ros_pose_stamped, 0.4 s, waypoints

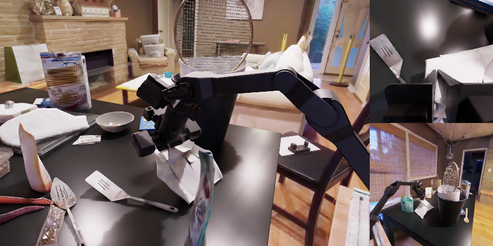R 557 67 133, 48 -19 -86, -32 -95 2, 1. Camera 169 502 477, 53 -74 -41, -81 -59 2
pose: {position: {x: 0.5568, y: 0.0674, z: 0.1330}, orientation: {x: 0.951, y: -0.155, z: 0.263, w: 0.056}}
gripper: {position: 0.0015}

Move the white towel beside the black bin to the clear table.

pose: {position: {x: 0.5893, y: 0.0700, z: 0.0593}, orientation: {x: 0.952, y: -0.133, z: 0.273, w: 0.051}}
gripper: {position: 0.0000}
